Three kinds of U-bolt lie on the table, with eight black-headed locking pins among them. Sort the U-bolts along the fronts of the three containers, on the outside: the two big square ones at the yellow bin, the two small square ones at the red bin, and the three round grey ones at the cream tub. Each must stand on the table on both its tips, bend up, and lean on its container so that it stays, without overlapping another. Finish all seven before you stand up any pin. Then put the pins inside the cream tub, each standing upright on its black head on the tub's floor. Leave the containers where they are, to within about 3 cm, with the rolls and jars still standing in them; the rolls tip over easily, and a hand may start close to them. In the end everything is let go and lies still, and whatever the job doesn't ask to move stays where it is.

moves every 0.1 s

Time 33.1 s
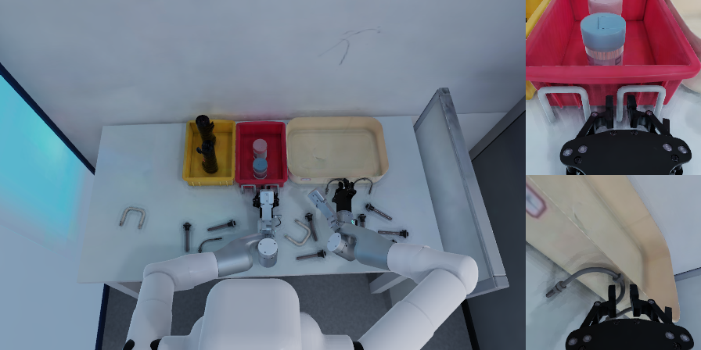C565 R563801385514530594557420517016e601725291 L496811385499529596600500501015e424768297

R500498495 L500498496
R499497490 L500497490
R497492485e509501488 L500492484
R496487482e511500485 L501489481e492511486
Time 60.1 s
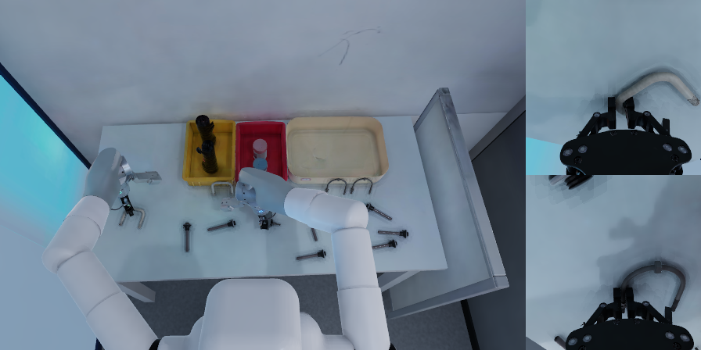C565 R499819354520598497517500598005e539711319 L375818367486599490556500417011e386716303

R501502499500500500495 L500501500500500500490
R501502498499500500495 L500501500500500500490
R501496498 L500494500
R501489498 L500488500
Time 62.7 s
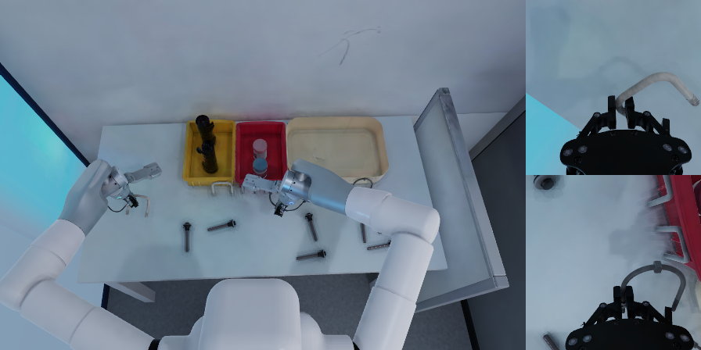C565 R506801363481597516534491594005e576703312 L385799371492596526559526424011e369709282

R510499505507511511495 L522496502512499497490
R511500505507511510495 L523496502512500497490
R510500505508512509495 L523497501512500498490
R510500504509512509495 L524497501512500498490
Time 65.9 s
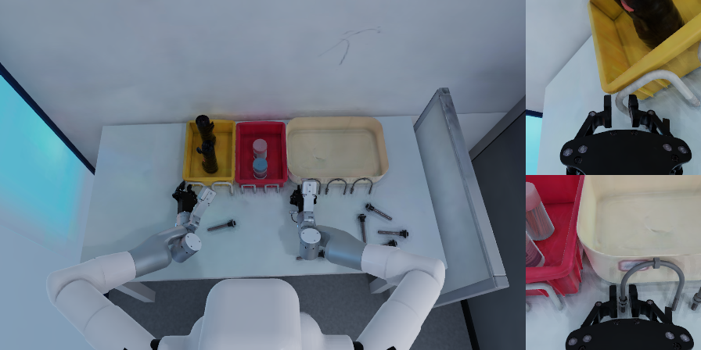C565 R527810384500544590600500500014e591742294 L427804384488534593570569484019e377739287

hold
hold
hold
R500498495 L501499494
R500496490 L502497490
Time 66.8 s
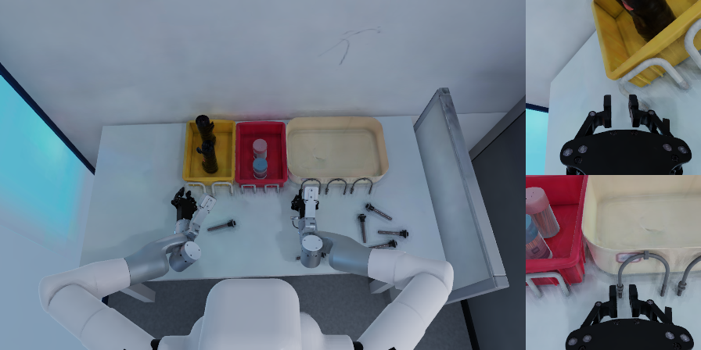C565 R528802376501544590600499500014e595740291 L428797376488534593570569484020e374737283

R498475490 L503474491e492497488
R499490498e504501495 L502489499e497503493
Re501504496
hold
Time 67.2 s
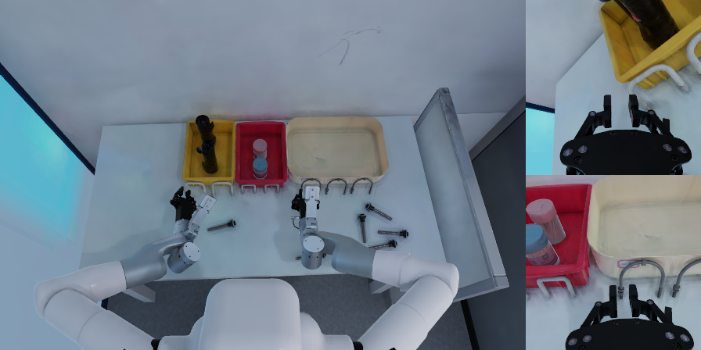C565 R527797375500544590600500500014e598738290 L429793374488534593570569484020e372737281

hold
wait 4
R503501498498494496505
R507502497495488493505
R515501498494487491500
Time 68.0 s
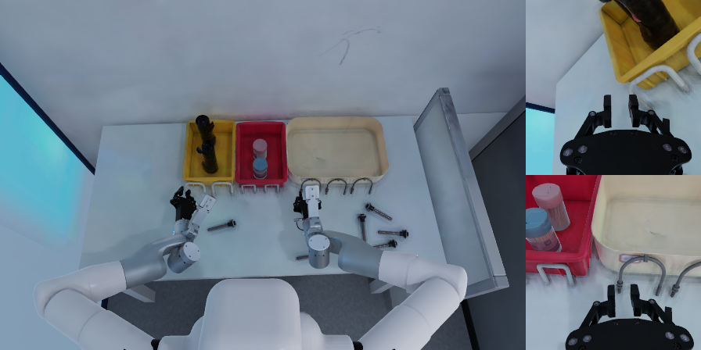C565 R529798374493549587599494512018e601734287 L429792375488534593571569484020e372737281

R518500498494487491500
R521501497493486491500
R523502496493486491500
R526501496493487490500
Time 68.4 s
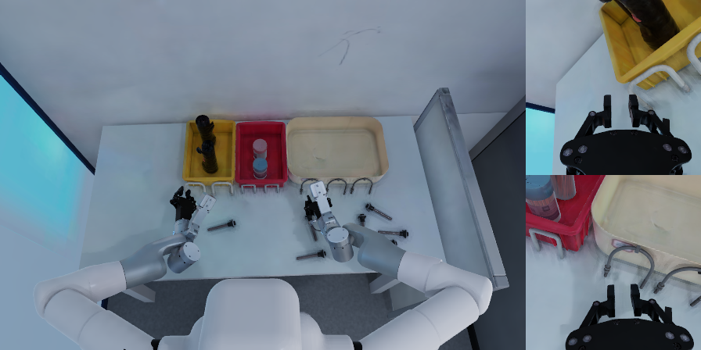C565 R536800371481560578592484535019e608726280 L429792375488534593571569484020e372737281

R527501496493487490500
R529500496493487490500
R531500495492488489500
R531500494492489489500
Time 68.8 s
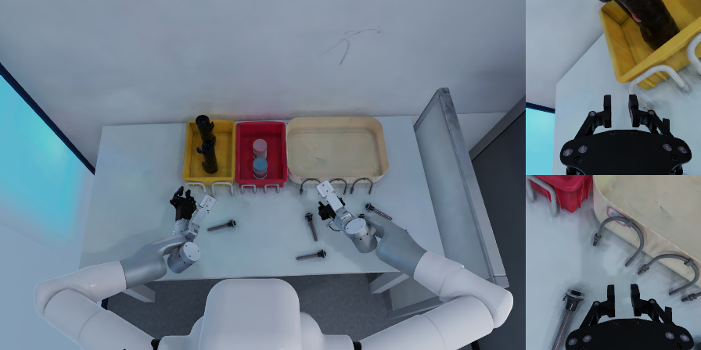C565 R546802367476572565580477555019e612719274 L429792375488534593571569484020e372737281

R530498495492489489500
R530499493491489489500
R530498494492489489500e503494493
R529498493491490488500e502496496
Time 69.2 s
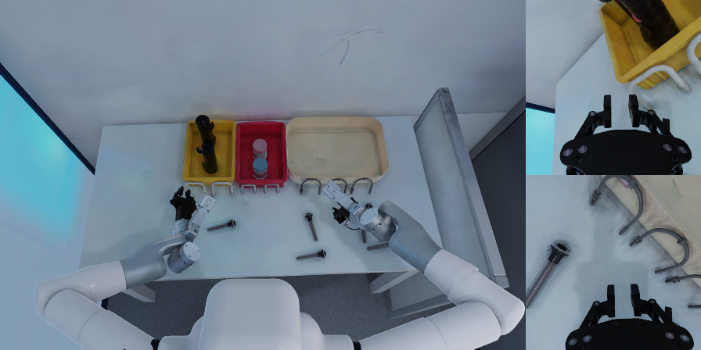C565 R557803362479584550564474572019e614715271 L429792375488534593571569484020e372737281

R528498492491491488500
R526497492491491489500
R526497491490492488500
R524497492490492487500
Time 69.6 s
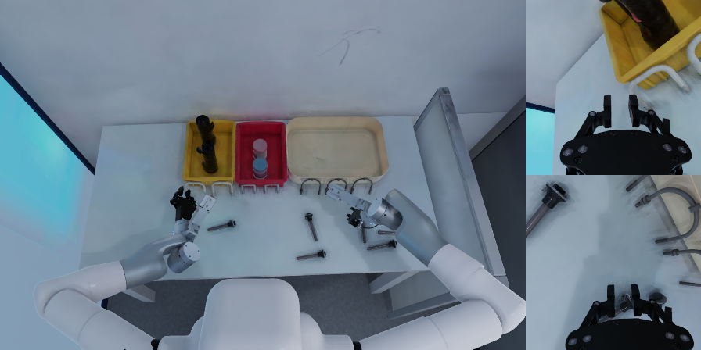C565 R567803357489593534549476584019e613712272 L429792375488534593571569484020e372737281

R522497492491492488500
R522497491491492488500
R522497491490492487500
R519497492490493487500
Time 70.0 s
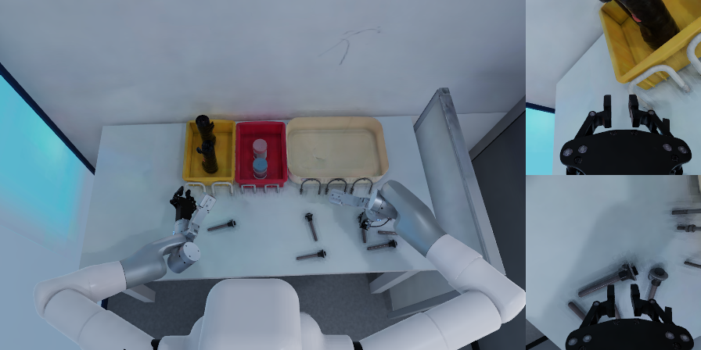C565 R576802352503598518535482592019e611708277 L429792375488534593571569484020e372737281

R518498492491493486500
R517499492491493487500
R514499493492494488500
R510499497495496492500
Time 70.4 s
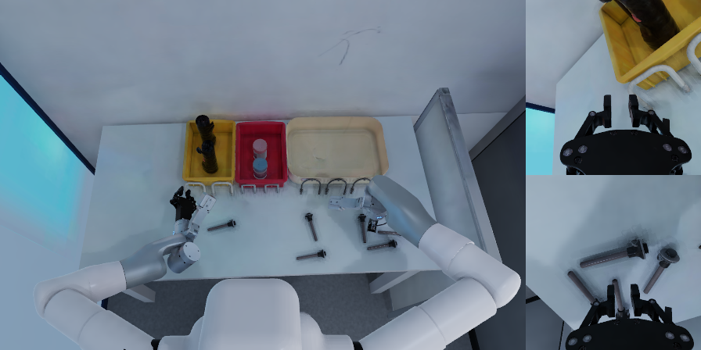C565 R582802348518598507524489597019e607704283 L429792375488534593571569484020e372737281

R508499498495496493500
R509500498495496492500
R507500498495496492500
R505500498496497494500
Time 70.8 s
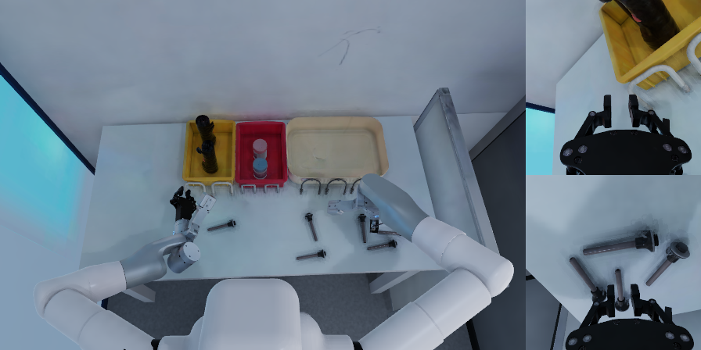C565 R585802346528596501517494598019e604701288 L429792375488534593571569484020e372737281

R506500499496497494500
R507501498494496492500
R506501498494496492500
R503500500497498495500
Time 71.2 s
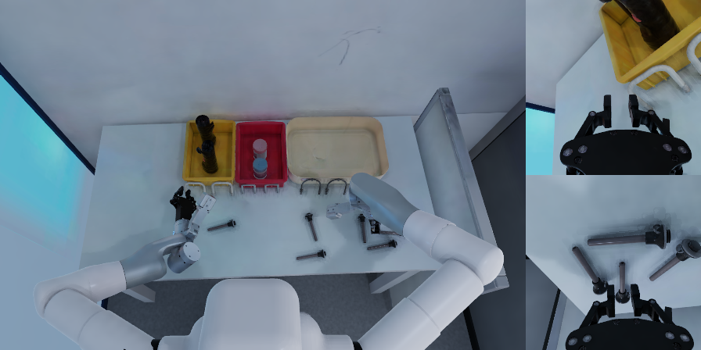C565 R587803345537593495512500599019e600700293 L429792375488534593571569484020e372737281

R501500502
R501499502
Re503503498
Re503503498
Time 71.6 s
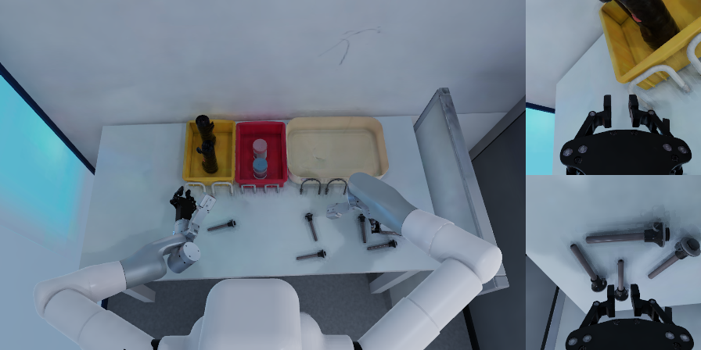C565 R587803345538592495512500599019e599700294 L429792375488534593571569484020e372737281

hold
hold
hold
hold
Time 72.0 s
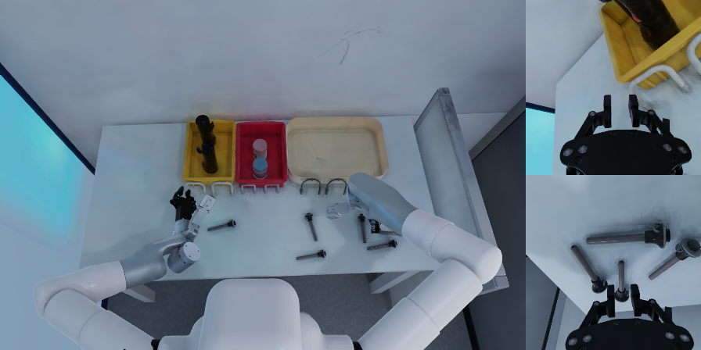C565 R587803345538592495512500599019e599700293 L429792375488534593571569484020e372737281

hold
hold
hold
R507514499500498500500
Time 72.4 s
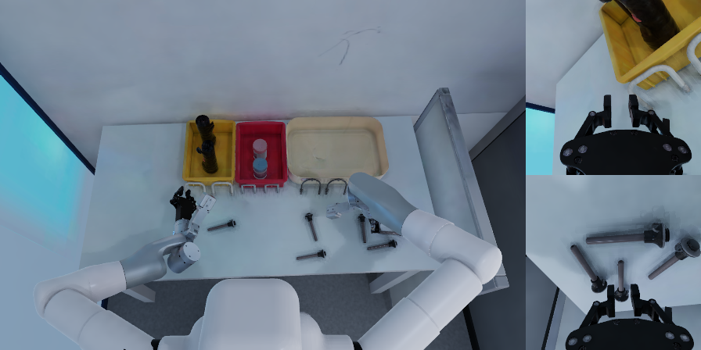C565 R588803346538592496512500599019e600701293 L429792375488534593571569484020e372737281

R515527499500497501500
R515528496500497500500
R512522496
R507519497
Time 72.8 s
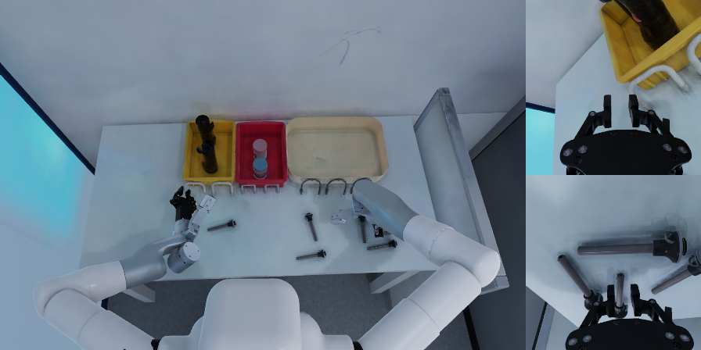C565 R593813345538592498508499600019e601706293 L429792375488534593571569484020e372737281

R506515498
R504512499e503513498
R502507499e503511497
R500506498
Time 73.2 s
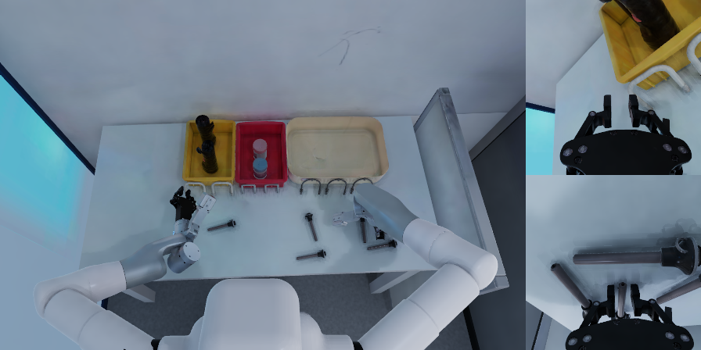C565 R594817345538592497509499600019e602709292 L429792375488534593571569484020e372737281

R500504499499500501494
R500503500500500501494
R500501500500500500483
R499501500500500500486
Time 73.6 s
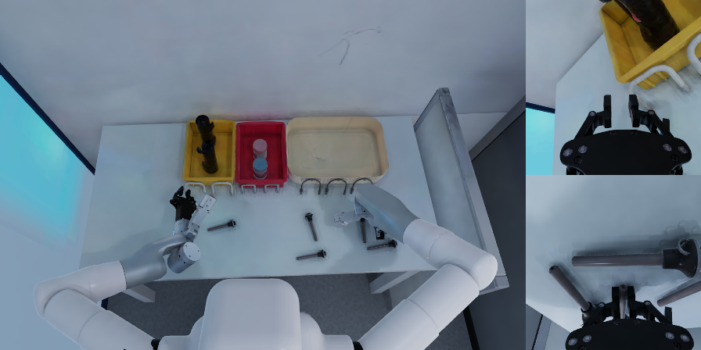C565 R595818345538593497509499600009e602710292 L429792375488534593571569484020e372737281

R499501500500500500492
R499501500500500500492
R499500500500500500492
R499494500
R500488500
R500475501
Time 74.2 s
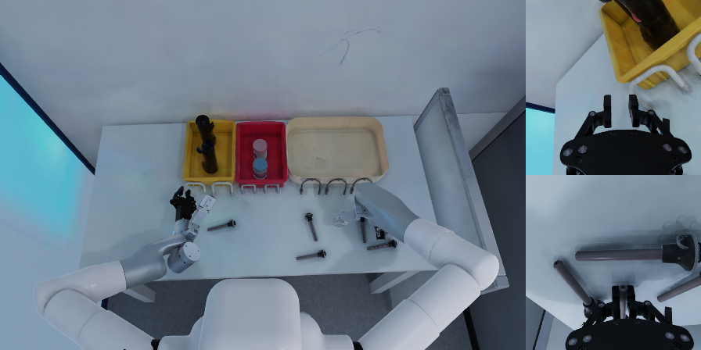C565 R594815344538593496509500600008e602708291 L429792375488534593571569484020e372737281

R500466501
R500476503
R500490503
hold
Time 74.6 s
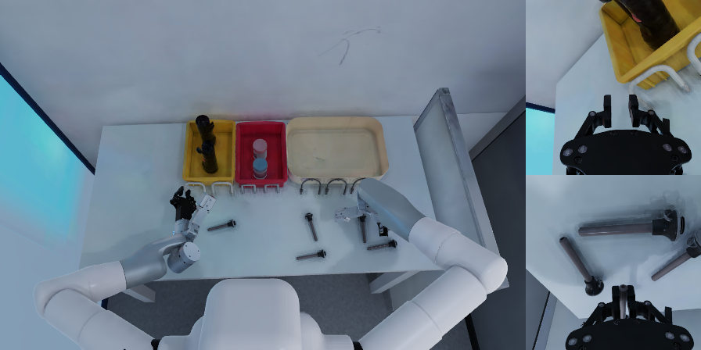C565 R594807345538593497509499600008e604705289 L429792375488534593571569484020e372737281

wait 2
R499490505503503505492
R497481510506507511492
R496476518509508514492
R495476522510508514492
